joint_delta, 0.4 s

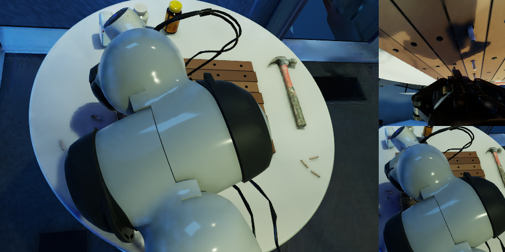R joints 33 50 -25 -94 -19 113 132, 592 -31 55, -24 -67 -70, 94 -33 0, 4. Camera 105 192 850, 48 -22 -85, -6 -98 21

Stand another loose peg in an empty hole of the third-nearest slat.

R497503501499501508501496
